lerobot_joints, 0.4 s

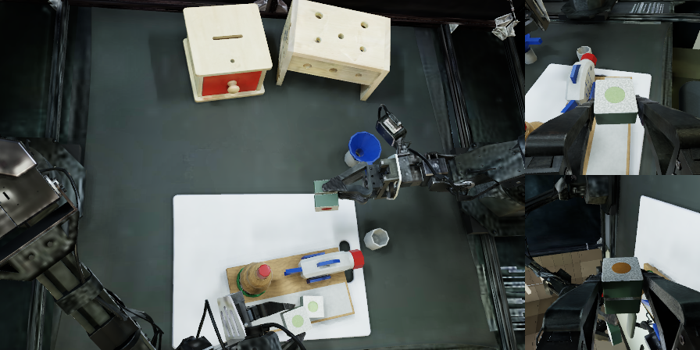R joints 8 -5 58 12 -38 80, -35 -48 154, -1 96 -29, 5 -29 -96, 36. L joints -51 23 18 -91 -64 57, -242 25 130, 29 -90 -31, -96 -28 -8, 36. Camera -252 200 863, 32 -18 -93, -6 -98 17
{"right_j1.pos": 7.5, "right_j2.pos": -4.6, "right_j3.pos": 58.0, "right_j4.pos": 12.3, "right_j5.pos": -37.8, "right_j6.pos": 79.7, "right_grip.pos": 58, "left_j1.pos": -51.0, "left_j2.pos": 23.0, "left_j3.pos": 17.7, "left_j4.pos": -90.6, "left_j5.pos": -64.4, "left_j6.pos": 57.2, "left_grip.pos": 58}

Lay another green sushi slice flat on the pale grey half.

{"right_j1.pos": 7.5, "right_j2.pos": -4.6, "right_j3.pos": 58.0, "right_j4.pos": 12.3, "right_j5.pos": -37.8, "right_j6.pos": 79.7, "right_grip.pos": 40, "left_j1.pos": -48.6, "left_j2.pos": 25.6, "left_j3.pos": 18.5, "left_j4.pos": -93.0, "left_j5.pos": -59.0, "left_j6.pos": 52.1, "left_grip.pos": 40}
